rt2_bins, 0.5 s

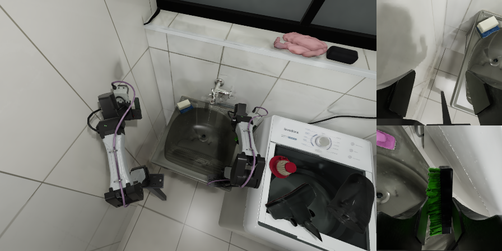R 231 -336 135, 22 -55 -81, -80 -58 18, 36. L 278 270 318, 85 -2 -53, -1 -100 1, 87. Camera -192 -15 985, 50 0 -87, 0 -100 0

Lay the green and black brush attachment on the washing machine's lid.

0 112 78 152 129 135 90 255 128 128 128 128 128 128 0
